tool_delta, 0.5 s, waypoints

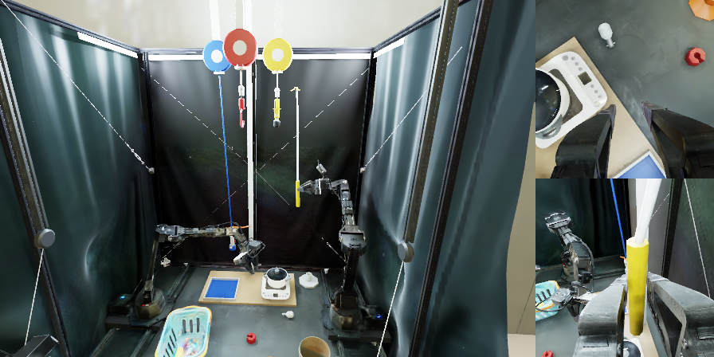R 166 425 1263, -97 12 20, 20 5 98, 18. L -60 808 1109, 48 82 -30, -56 3 -83, 26. Camera 1026, 0 28 96, 100 -1 0

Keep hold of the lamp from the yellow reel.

R541505600513503499482 L500500500500500500501
